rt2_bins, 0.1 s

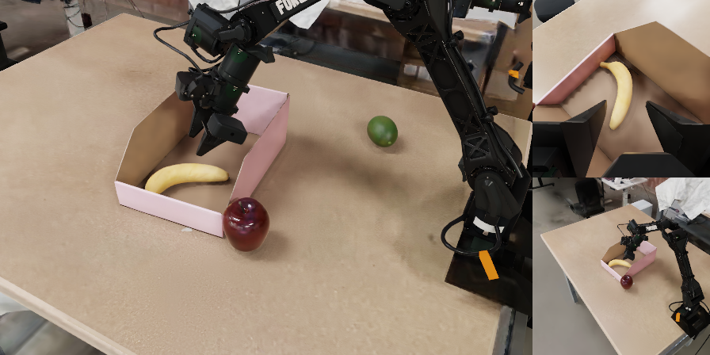R 494 44 88, 32 38 -87, 75 -66 -1, 56. Camera 39 628 610, 36 -68 -64, -87 -49 3

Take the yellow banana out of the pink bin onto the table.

0 132 133 116 128 128 128 79
